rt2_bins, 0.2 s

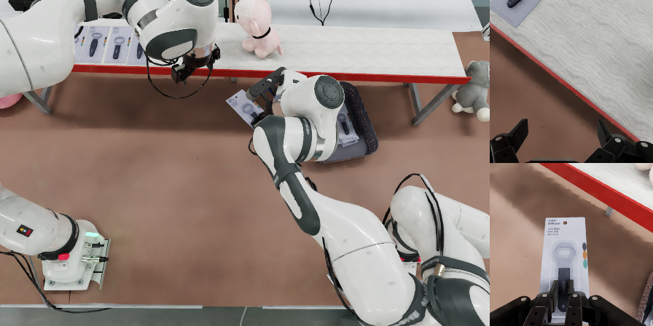R 327 -85 282, 38 33 -87, 66 -76 0, 17. L 443 109 333, 23 14 -96, 60 -80 2, 89. Camera -165 -25 1075, 40 -2 -92, 0 -100 2

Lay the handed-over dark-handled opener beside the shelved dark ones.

0 124 141 137 128 127 131 255 121 122 128 128 129 134 0
